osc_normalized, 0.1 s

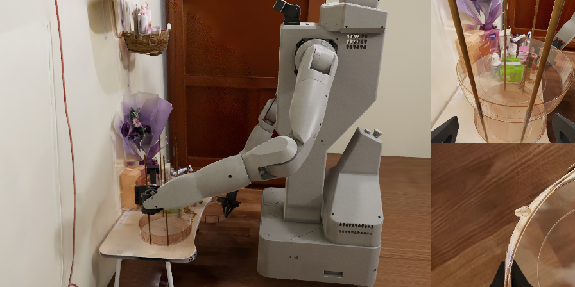R 383 -273 53, 21 31 -93, 87 -49 4, 6. L 559 434 536, 20 -94 -29, -98 -21 1, 89. Camera 145 1791 1233, 13 -93 -34, -99 -14 0

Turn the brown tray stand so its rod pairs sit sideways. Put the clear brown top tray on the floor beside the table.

[0.004, 0.001, -0.018, 0.002, -0.002, -0.004, 1.00, 0.000, 0.000, 0.000, 0.000, 0.000, 0.000, -1.00]
